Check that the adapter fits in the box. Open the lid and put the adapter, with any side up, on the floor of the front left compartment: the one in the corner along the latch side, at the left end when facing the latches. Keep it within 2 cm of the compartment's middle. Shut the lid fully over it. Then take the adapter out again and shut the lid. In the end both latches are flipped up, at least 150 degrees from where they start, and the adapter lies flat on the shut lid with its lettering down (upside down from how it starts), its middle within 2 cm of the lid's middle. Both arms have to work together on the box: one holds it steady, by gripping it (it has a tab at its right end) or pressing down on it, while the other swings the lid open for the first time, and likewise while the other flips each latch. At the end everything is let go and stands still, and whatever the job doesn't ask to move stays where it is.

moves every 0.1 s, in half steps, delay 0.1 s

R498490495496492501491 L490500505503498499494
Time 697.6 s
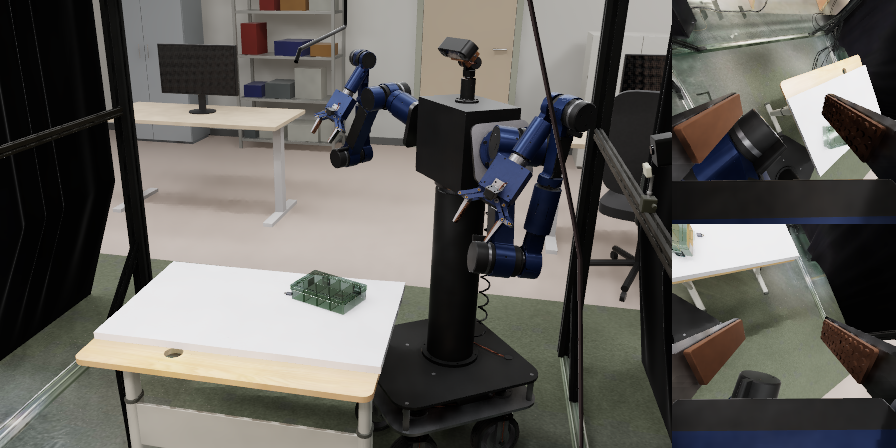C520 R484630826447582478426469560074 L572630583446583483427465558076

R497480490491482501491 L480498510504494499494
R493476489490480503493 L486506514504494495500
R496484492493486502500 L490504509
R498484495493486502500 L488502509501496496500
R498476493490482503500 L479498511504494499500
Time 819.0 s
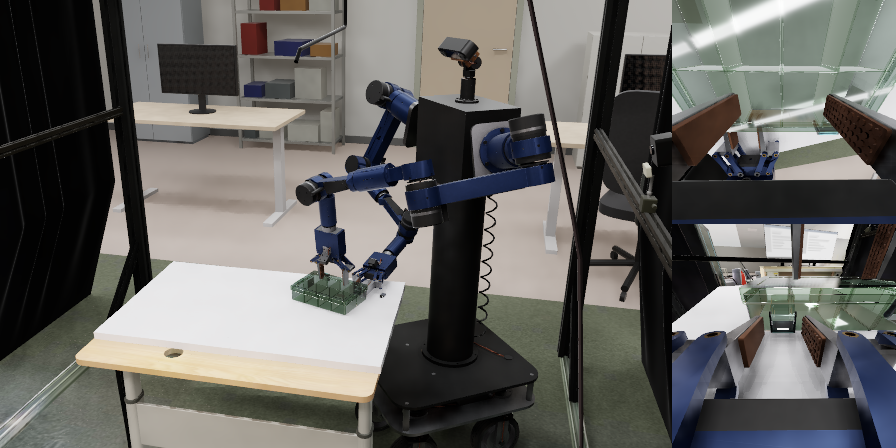C520 R515718693449522417415500552040 L498711692508599512416500554078

R497500497
R500500500
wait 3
R501500503
R503500503
R503500503500500500484
R501500503500500500484
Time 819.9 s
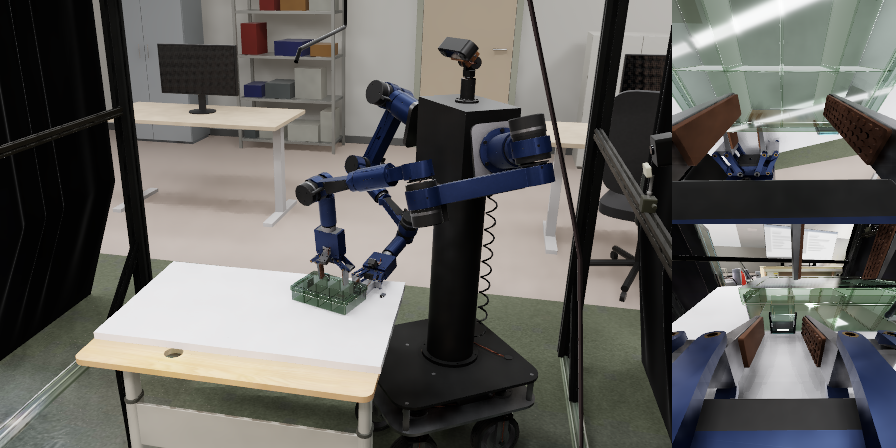C520 R515718693449522417415500552038 L498711692508599512416500554078

R500500500500500500488
hold
hold
hold
R501500503505500498500
R503498503510500495500
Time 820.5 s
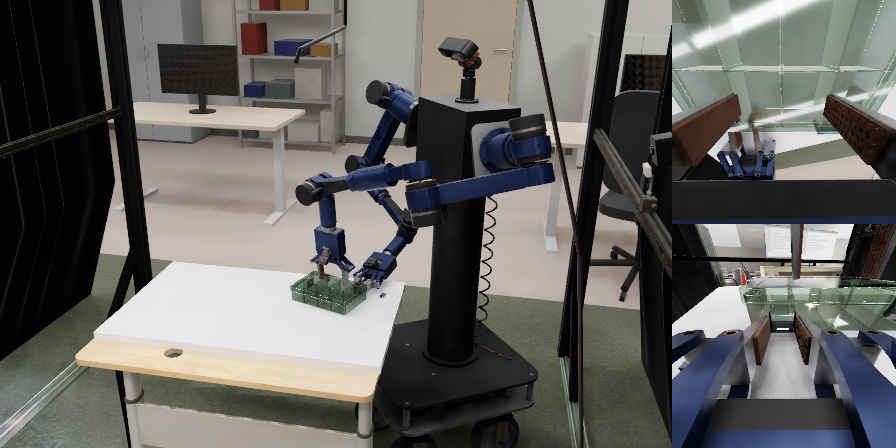C520 R515718693449523417415500552026 L498711692508599512416500554078

R503496503512500491500
R502496505514500490500
R502496505519500488500
R503494503524500485500
R503492503524500485500
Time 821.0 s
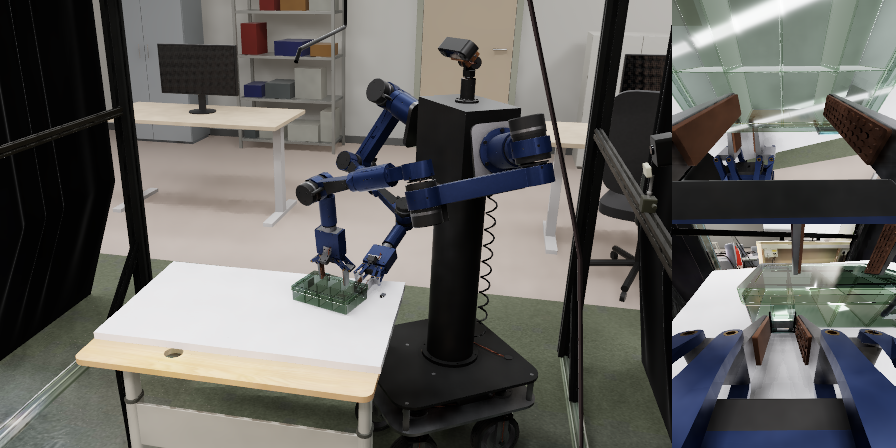C520 R516718694451540422415499553026 L498711693508599512416500554078

R503490503525500484500
R500492500514500490511
R499494496501498498511
R501500498500500500508
hold
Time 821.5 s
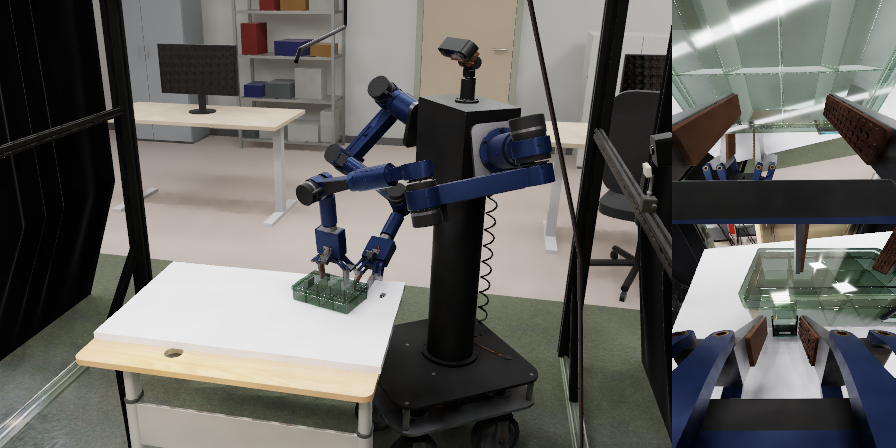C520 R516717695456554428415500552034 L498711693508599512416500554078

hold
hold
hold
R497502497486500510500
R495506492472500518500
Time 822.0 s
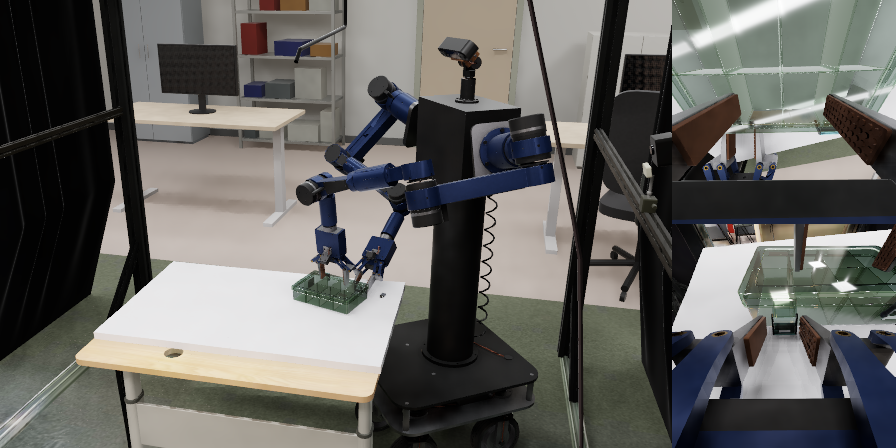C520 R516717695455552427415499552035 L498711693508599512416500555078

R497514497470500517500 L500506500
R498514495470500517500 L500506500
R500510500485500512489
R503508503499500504489
R500502500500500500491
